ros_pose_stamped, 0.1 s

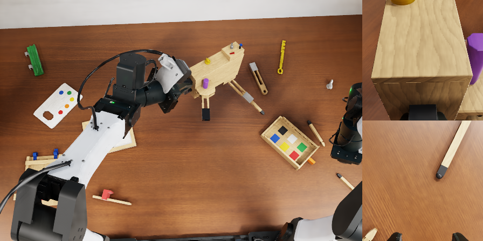R 217 -420 105, -17 -29 -94, -89 46 2, 30. L 405 1 196, 42 -79 -45, -88 -48 1, 14. Camera 27 32 896, 37 -2 -93, -5 -100 0
right_pose: {position: {x: 0.2167, y: -0.4200, z: 0.1045}, orientation: {x: 0.512, y: -0.842, z: 0.079, w: 0.151}}
right_gripper: {position: 0.0300}
left_pose: {position: {x: 0.4049, y: 0.0005, z: 0.1956}, orientation: {x: 0.734, y: -0.431, z: 0.448, w: 0.272}}
left_gripper: {position: 0.0143}

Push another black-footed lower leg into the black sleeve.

right_pose: {position: {x: 0.1969, y: -0.4382, z: 0.0940}, orientation: {x: 0.408, y: -0.885, z: 0.078, w: 0.210}}
right_gripper: {position: 0.0297}
left_gripper: {position: 0.0000}
